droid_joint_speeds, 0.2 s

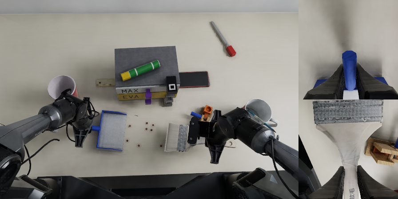R joints 26 75 -28 2 48 -54, 145 -222 76, -1 3 -100, 98 -20 -1, 21. L joints -29 98 -39 0 39 -112, 212 195 43, 1 4 -100, 99 -11 1, 17. Camera -3 -2 848, 36 -3 -93, -3 -100 2

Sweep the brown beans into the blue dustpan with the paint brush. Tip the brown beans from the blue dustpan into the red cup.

[0.01, 0.09, 0.08, 0.00, -0.17, 0.01, 1.00, 0.00, 0.00, 0.00, 0.00, 0.00, 0.00, 1.00]
